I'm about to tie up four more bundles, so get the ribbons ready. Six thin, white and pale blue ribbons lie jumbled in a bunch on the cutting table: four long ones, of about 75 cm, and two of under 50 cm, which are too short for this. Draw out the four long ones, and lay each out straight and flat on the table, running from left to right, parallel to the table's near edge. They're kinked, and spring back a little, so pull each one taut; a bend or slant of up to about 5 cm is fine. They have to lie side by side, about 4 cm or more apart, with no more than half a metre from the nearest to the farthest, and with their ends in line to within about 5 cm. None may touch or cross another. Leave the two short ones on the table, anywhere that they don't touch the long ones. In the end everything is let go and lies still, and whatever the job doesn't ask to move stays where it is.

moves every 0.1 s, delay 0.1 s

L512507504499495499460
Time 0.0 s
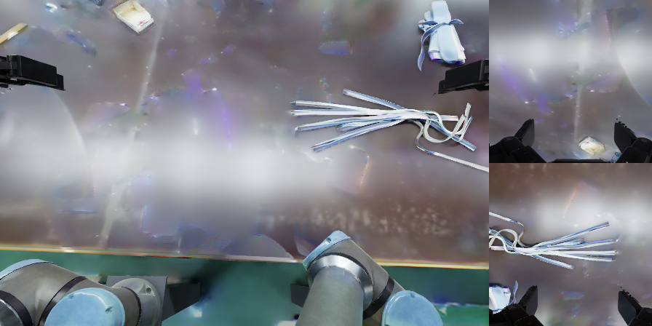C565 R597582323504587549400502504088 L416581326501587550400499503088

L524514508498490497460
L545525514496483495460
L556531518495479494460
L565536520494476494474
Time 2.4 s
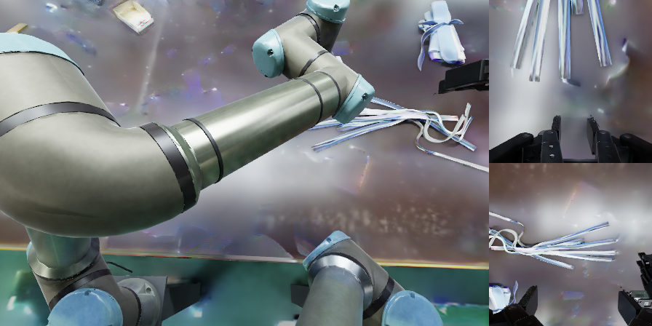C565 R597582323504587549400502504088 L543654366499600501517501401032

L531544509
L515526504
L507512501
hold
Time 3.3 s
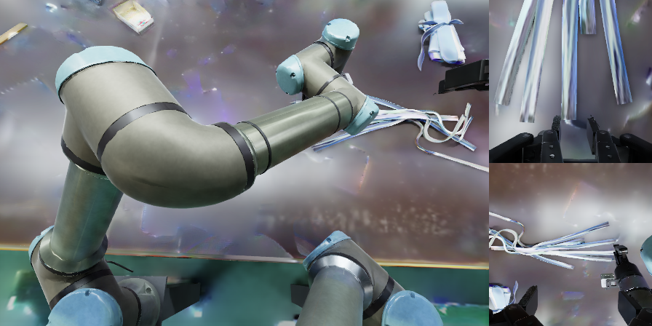C565 R597582323504587549400502504088 L556675372500600500517500401032

L505527503
L503518501
L500507500
L500504500
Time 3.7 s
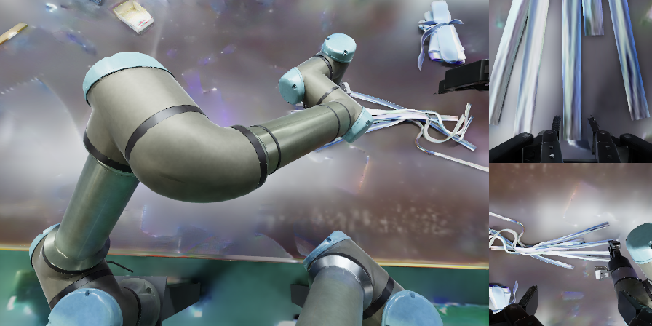C565 R597582323504587549400502504088 L559683373500600500515500401032

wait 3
L500502500
L500503500
L500503500
L500503500
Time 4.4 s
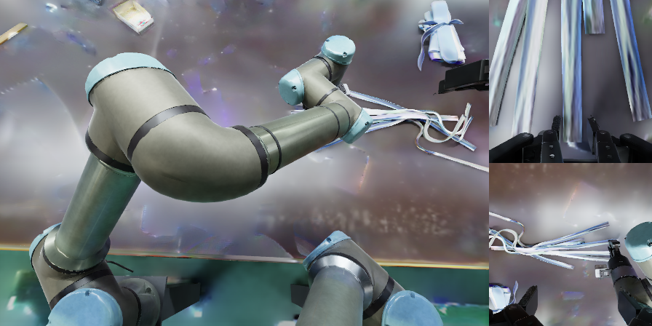C565 R597582323504587549400502504088 L559684373500600500515500401032

L500503499
L500504499
L500504500
L500504500
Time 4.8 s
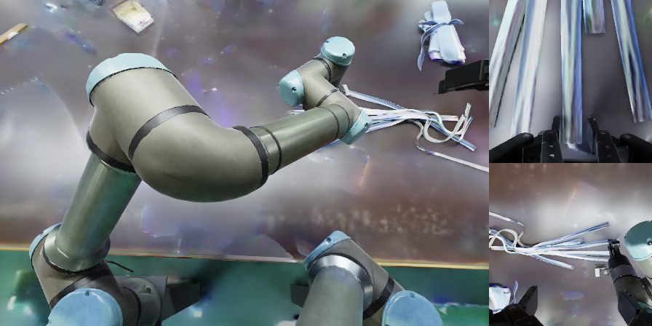C565 R597582323504587549400502504088 L559685373500600500515500401032

L500503500
L500503500
L499504500
L499504500
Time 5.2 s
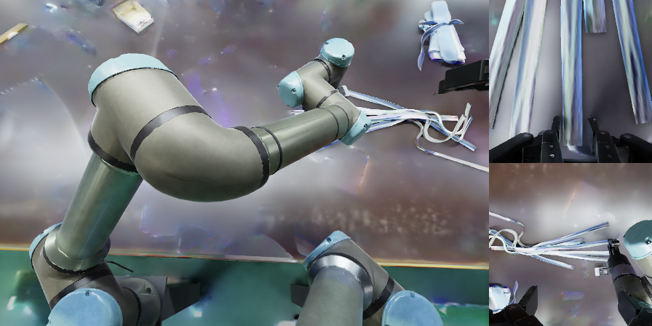C565 R597582323504587549400502504088 L559686373500600500515500401032

L499503500
L500503500
L500503500
L500504500
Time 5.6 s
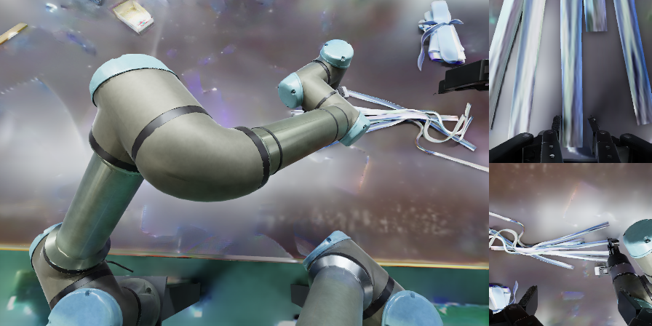C565 R597582323504587549400502504088 L559687373500600500515500401032

L500504500
L499504500
L499503499
L499503499
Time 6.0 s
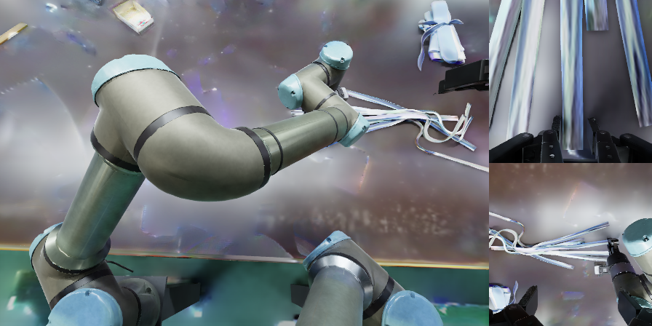C565 R597582323504587549400502504088 L559688373500600500515500401032

L500503500
L500503500
L500504500
L500503500
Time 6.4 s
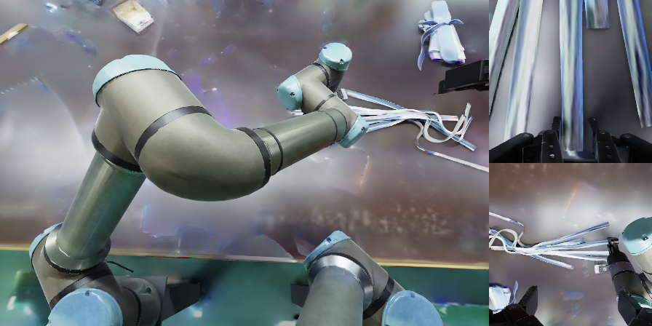C565 R597582323504587549400502504088 L559689373500600500515500401032

L500504500
L500504500
L500500500
hold
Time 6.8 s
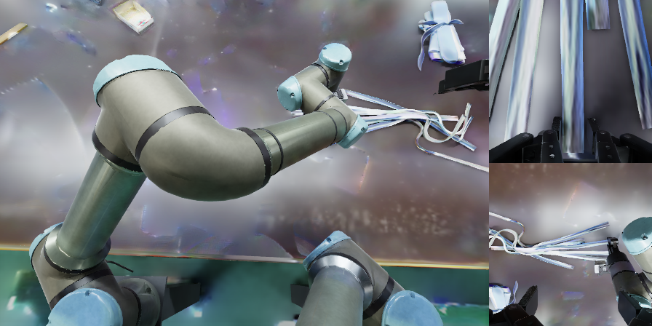C565 R597582323504587549400502504088 L559690373500600500515500401032

hold
hold
hold
L500499500
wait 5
R500500500500500500460 L501498500500500500468
R500500500500500500460 L501498500500500500468
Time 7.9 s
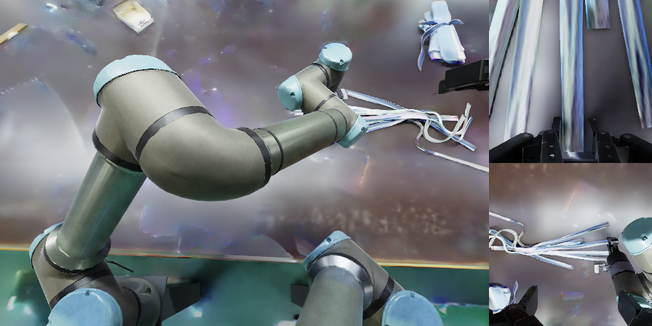C565 R597582323504587549400502504087 L559690373500600500515500401032

R500500500500500500460 L500498500500500500469
R500500500500500500461 L500499500500500500483
R497504502499502501476 L490484494
R495509503499504501485 L481468488
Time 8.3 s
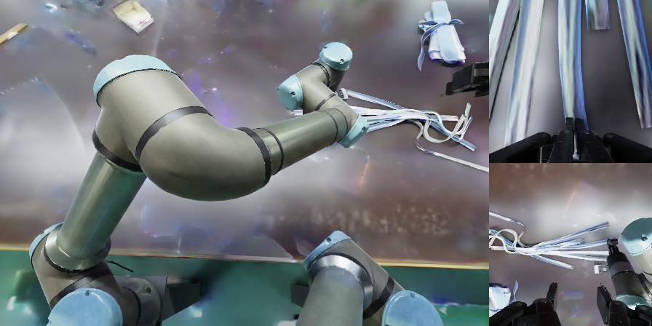C565 R597582323504587549400502505042 L559689373500600500515500401005

R490518506498508502495 L464458474500499499500
R488523507497510503500 L453462464501497499496
R484528509496513504500 L445469455501495500496
R484531510495514504500 L444473454501495500496
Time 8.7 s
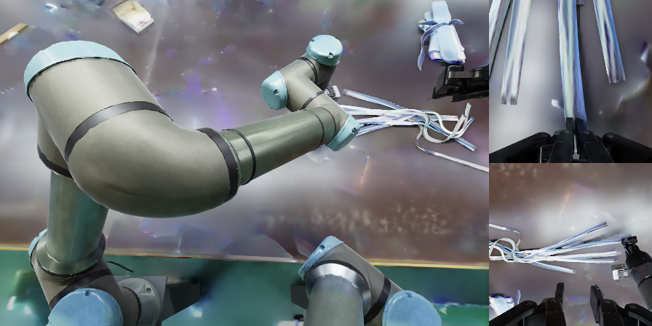C565 R593589325506588546401499515032 L545676362500600500518500402005

R482533511495515504500 L443479454500495500496
R482532511495515505500 L442482454500495500496
R482532510496515505500 L439486458500495500496
R482532510496515504500 L435489461500496500496
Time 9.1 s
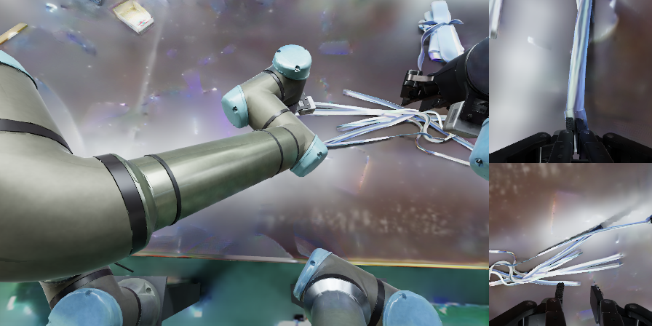C565 R587600329509591540406495533032 L524669345500600500524500403005

R482533510495515504500 L430493468500496500496
R481533511495515504500 L429496472500496500496
R482533510495515505500 L427499478501499500496
R482533510496515504500 L426500481501502500496
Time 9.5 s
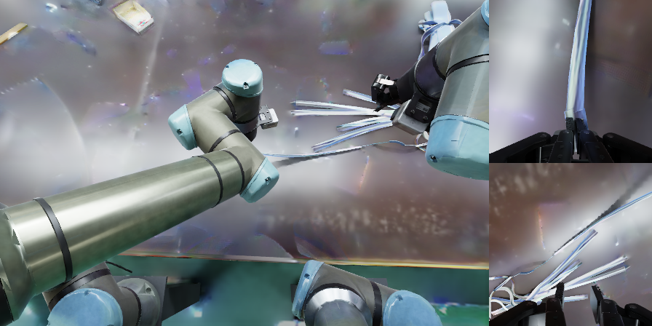C565 R580612333511594532414493551032 L498666334500600500529500404005

R482532510496515504500 L424503485500504500496
R481532511496515504500 L424504488500504500496
R482532510495515505500 L424507491500504499496
R482533510495515505500 L424508493500504500496
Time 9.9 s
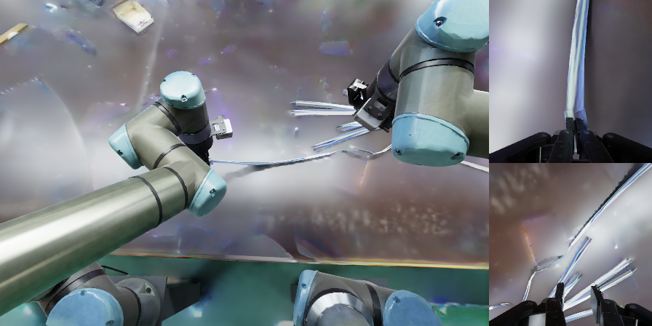C565 R573623337511596525426491567032 L471668328500600500525500403005

R482533510495515504500 L423510496500503500496
R481532511496515504500 L424510497500503500496
R482531511496515504500 L423511498500503500496
R482531511496515504500 L424511498500503500496
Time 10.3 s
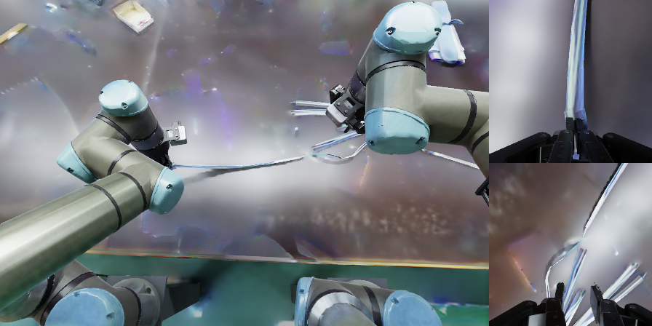C565 R567636340510598517441492581032 L443671327500600500521500402005

R482531511495515504500 L424511498500503500496
R481532511495515504500 L423512498500503500496
R481531511496515504500 L423512498500504500496
R481532511496515504500 L423512498500504500496
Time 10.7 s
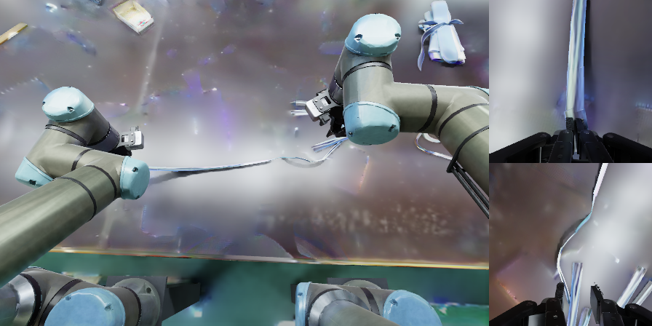C565 R560647344507599509458495591032 L414675326500600500517500401005

R481531511496515505500 L424511499500504500496
R481531511496515505500 L424511498500503500496
R484527510496513504500 L425511498500503500496
R486524509497511503500 L425511498500503500496
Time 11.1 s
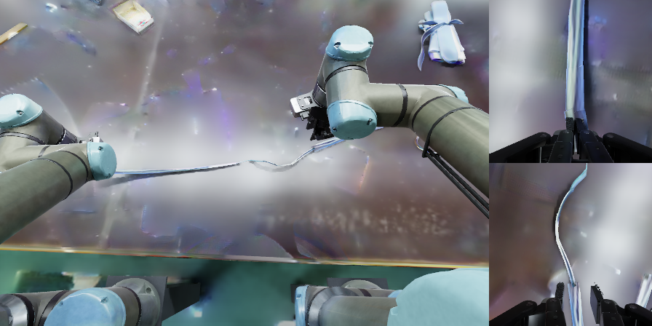C565 R553659348503600503477498597032 L386679325500600500513500401005

R490517507498508502500 L441509499
R492512504499506502500 L457507499
R497505502 L481504499
R498502501 L492502500
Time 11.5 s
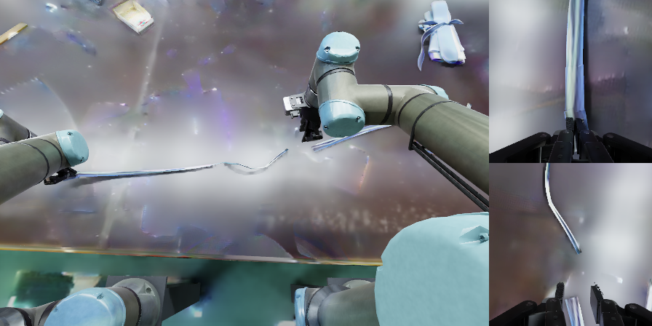C565 R550665350500600500486500599032 L366682325500600500510500401005

hold
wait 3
R489514499500488500500
R478528498500477500500
R467542495499466499500
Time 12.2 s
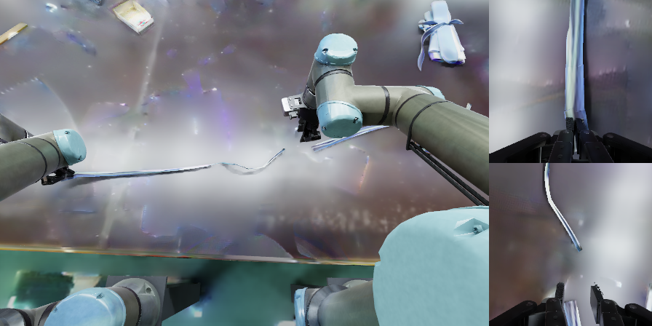C565 R548667350500600500479499598032 L365683325500600500510500401005

R465545494499464499500
R472542495499471500500
R481538496500481500500
R492526498500493500500
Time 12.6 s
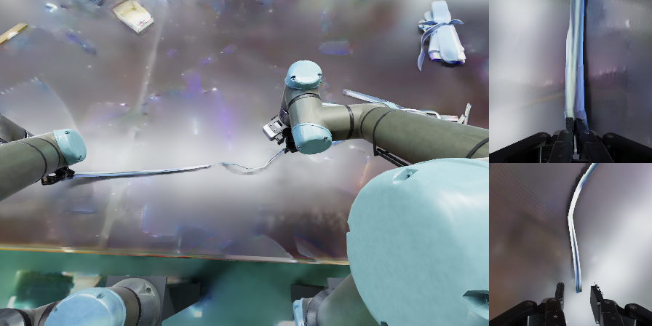C565 R536683349500600500443500582032 L365683325500600500510500401005

R497518498
R501507499
R501504499
R500501499
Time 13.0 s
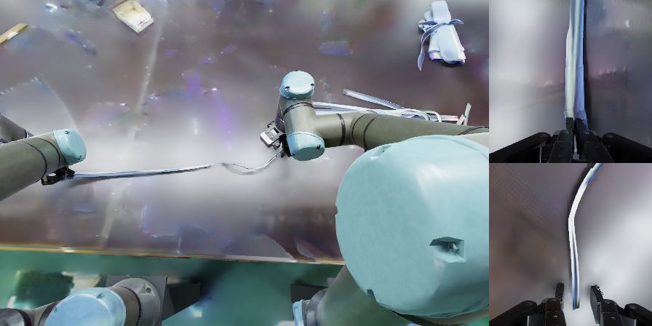C565 R535688348500600500439500579032 L365683325500600500510500401005

hold
R500501499
R500502499
R500503499
R500504499
R500503499
R500503499
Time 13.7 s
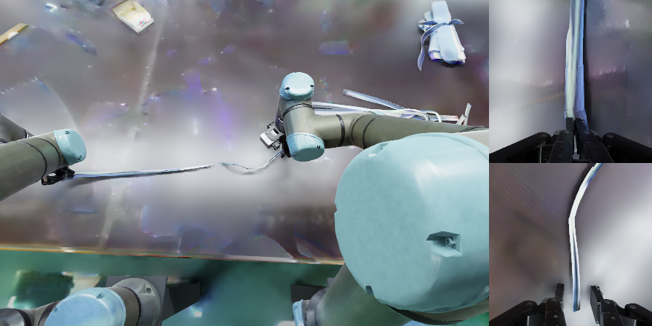C565 R535689348500600500439500580032 L365683325500600500510500401005

R500500500
R500500500
R500499499
hold
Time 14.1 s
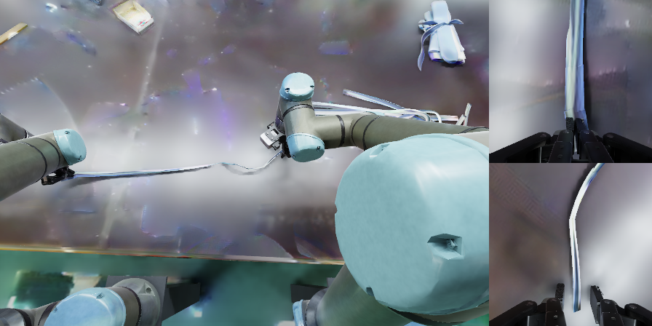C565 R535689348500600500439500580032 L365683325500600500510500401005

hold
R500498500
R500497500
R500497501
hold
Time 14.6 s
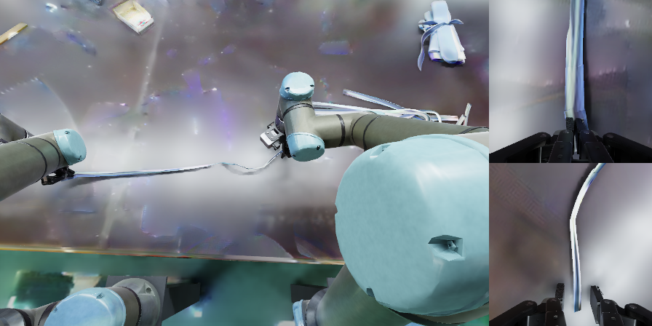C565 R535689348500600500439501580032 L365683325500600500510500401005

hold
hold
hold
R500500500500500500468
R500500500500500500468
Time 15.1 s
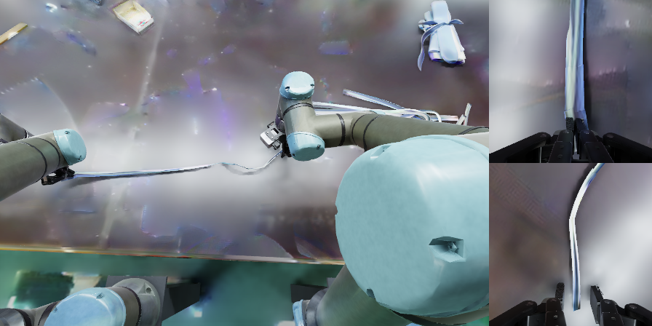C565 R535688348500600500439500580032 L365683325500600500510500401005

R500500500500500500469
R500500500500500500484
hold
hold
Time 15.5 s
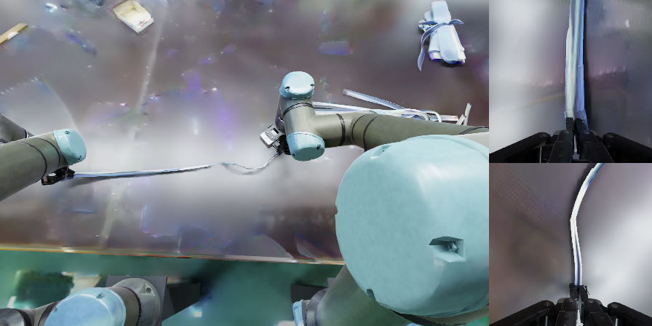C565 R535688348500600500439500580005 L365683325500600500510500401005

hold
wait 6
R503486488500501500496 L500501500500502500496
R506472475500502500496 L499502500500504500496
R509472465500516500496 L499504500500505500496
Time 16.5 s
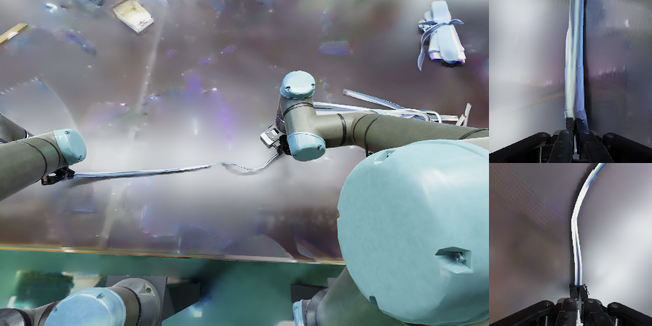C565 R535686346500600500440500580005 L365683325500600500509500400005

R509484464500529500496 L500505499500505500496
R509496462500538500496 L500506499500505500496
R509499459500538500496 L500506499500505500496
R509504462500535500496 L500506499500505500496
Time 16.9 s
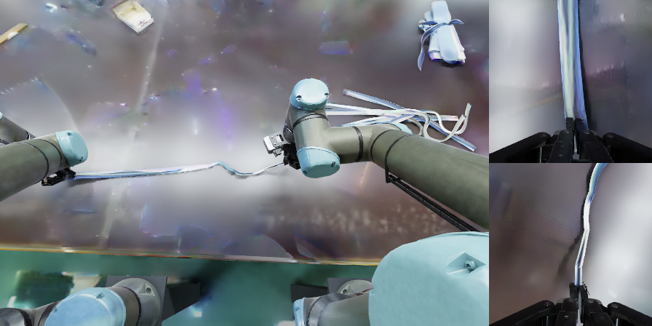C565 R539680332500600500471500596005 L365685325500600500502500400005

R508507465501531500496 L500505499500505500496
R507515471501518500496 L500504499500504500496
R506521474500507500496 L500504499500503500496
R504516485 L500502499
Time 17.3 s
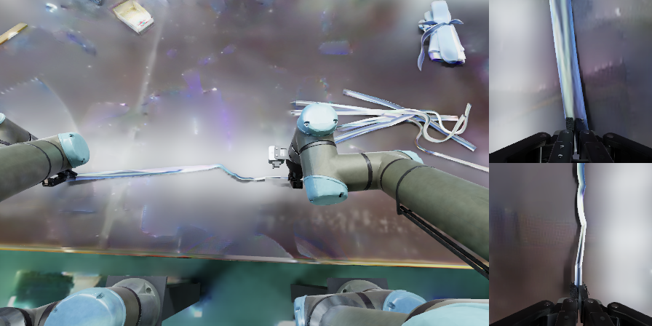C565 R541683320500600501504499600005 L365686325500600500497500400005

R502508493
hold
hold
R501501499 L499500500
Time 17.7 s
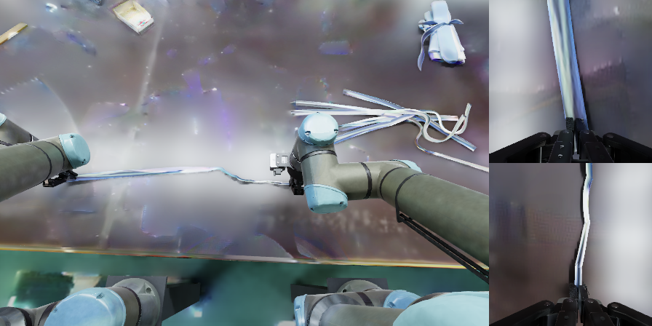C565 R542686318500600500504500600005 L365687325500600500496500400005

R502500499 L498500500
R503500499 L497500500
R503500500 L497500500
R502500500 L497500500
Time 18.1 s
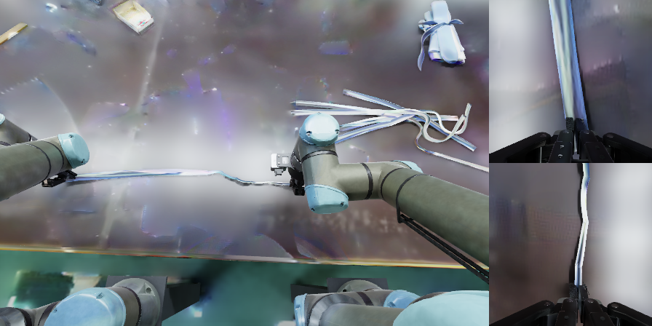C565 R543686317500600500504500600005 L364687325500600500496500400005

R502499500 L497500500
R502499500 L497501500
R503500500 L497501500
R503500500 L497501500
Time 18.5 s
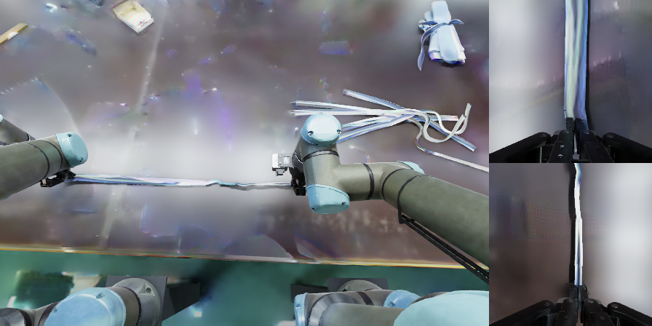C565 R544686317500600500504500600005 L364687325500600500496500400005

R500500500 L500500500
hold
R499500500 L501500500
hold
